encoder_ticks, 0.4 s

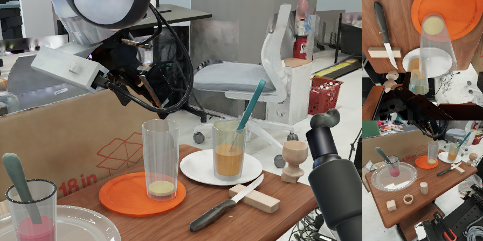R joints 1 27 8 -102 -39 118 121, 642 -24 172, 0 -50 -86, 100 0 1, 88. Camera 72 489 434, 65 -68 -35, -72 -69 0
2059,2353,2135,891,1599,3387,3423,88

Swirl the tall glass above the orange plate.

2060,2358,2135,889,1600,3390,3424,88
